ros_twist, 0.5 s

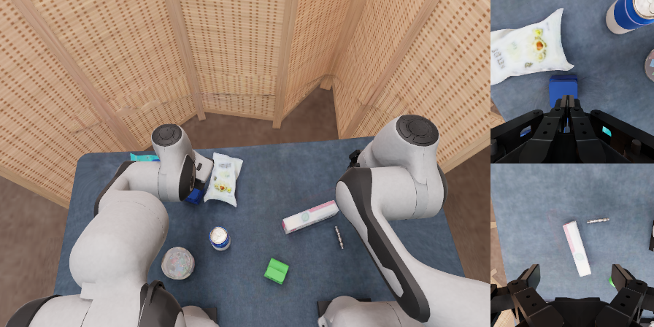R 337 -239 339, 4 1 -100, -100 0 -4, 85. L 433 224 178, 0 0 -100, -92 40 1, 1. Camera 78 54 1122, 40 -1 -91, -5 -100 -1

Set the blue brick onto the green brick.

right_twist: {linear: {x: 0.000, y: 0.000, z: 0.000}, angular: {x: 0.00, y: 0.00, z: 0.00}}
right_gripper: {position: 0.085}
left_twist: {linear: {x: 0.017, y: 0.010, z: -0.045}, angular: {x: 0.00, y: 0.00, z: 0.02}}
left_gripper: {position: 0.041}
